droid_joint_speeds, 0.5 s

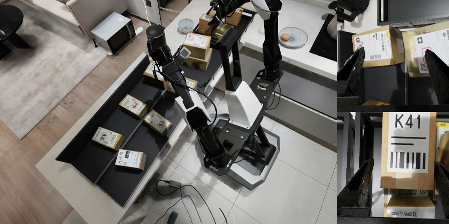R joints -18 92 -79 14 19 -10, 463 -407 129, 64 4 -76, 6 -100 -1, 69. L joints -33 85 -112 55 -7 69, 366 149 278, 40 -59 -70, -88 -3 -48, 71. Camera -2 564 929, 33 -28 -90, -79 -60 -11

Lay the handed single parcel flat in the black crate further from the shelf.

[-0.14, -0.10, -0.59, 0.72, 0.13, -0.07, 0.31, 0.00, 0.00, 0.00, 0.00, 0.00, 0.00, 0.30]
